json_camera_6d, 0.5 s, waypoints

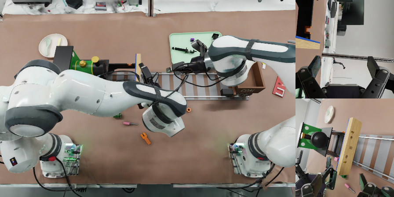R 115 -128 845, -78 12 61, 61 1 79, 71. L -30 -143 850, -43 -80 42, -9 -42 -90, 85. Camera 1039, -1 -35 -94
{"right": {"position": [0.115, -0.128, 0.845], "rotation": [-0.091, -0.993, 0.079, 0.614, 0.007, 0.789], "gripper": 0.071}, "left": {"position": [-0.030, -0.143, 0.850], "rotation": [-0.898, 0.427, -0.107, -0.094, -0.425, -0.900], "gripper": 0.085}}

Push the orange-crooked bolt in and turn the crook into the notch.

{"right": {"position": [0.115, -0.128, 0.845], "rotation": [-0.092, -0.993, 0.079, 0.615, 0.006, 0.789], "gripper": 0.070}, "left": {"position": [-0.137, -0.223, 0.847], "rotation": [-0.585, 0.798, 0.144, -0.452, -0.173, -0.875], "gripper": 0.086}}
